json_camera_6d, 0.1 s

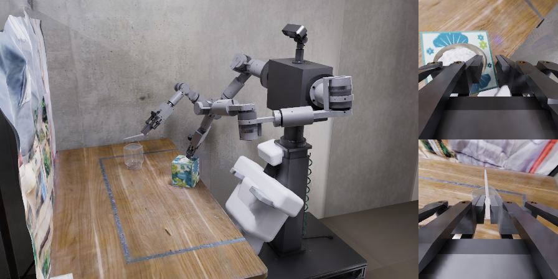R -365 -44 2222, -65 73 -20, -56 -28 78, 7. L -101 82 2048, -36 66 66, 46 -49 74, 23. Camera 921, 0 -94 -34
{"right": {"position": [-0.365, -0.044, 2.222], "rotation": [-0.511, -0.626, -0.589, -0.557, -0.281, 0.781], "gripper": 0.007}, "left": {"position": [-0.101, 0.082, 2.048], "rotation": [-0.813, -0.568, 0.130, 0.461, -0.491, 0.739], "gripper": 0.023}}

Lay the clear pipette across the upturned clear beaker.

{"right": {"position": [-0.375, -0.027, 2.218], "rotation": [-0.513, -0.622, -0.592, -0.560, -0.281, 0.780], "gripper": 0.002}, "left": {"position": [-0.100, 0.082, 2.048], "rotation": [-0.814, -0.566, 0.131, 0.460, -0.491, 0.740], "gripper": 0.026}}
